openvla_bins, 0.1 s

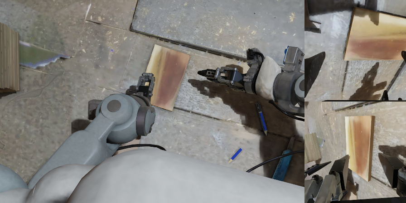R 139 -67 1148, -74 -15 65, 61 25 75, 46. L 1 -5 1155, 22 -13 97, 5 -99 -14, 101. Camera 1204, 0 -16 -99

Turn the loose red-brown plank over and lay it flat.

127 128 129 127 126 127 113 128 129 127 131 130 132 254
